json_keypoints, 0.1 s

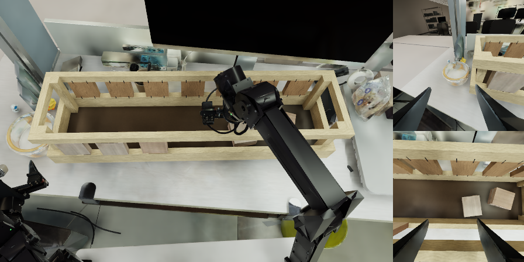R 404 -109 224, 44 4 -90, 8 -100 0, 87. L 238 461 186, 92 31 -25, 32 -95 -1, 86. Camera 0 -2 892, 46 -2 -89, 1 -100 3
{"right": {"points": [350.5, -113.0, 331.4, 399.1, -55.4, 223.9, 408.1, -161.8, 223.9]}, "left": {"points": [128.0, 422.8, 216.0, 255.0, 410.3, 185.5, 220.6, 510.9, 186.2]}}

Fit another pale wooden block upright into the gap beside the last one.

{"right": {"points": [374.2, -132.6, 316.8, 404.7, -75.1, 202.8, 417.8, -181.0, 202.8]}, "left": {"points": [128.0, 422.8, 216.1, 255.1, 410.1, 185.6, 220.5, 511.1, 186.2]}}
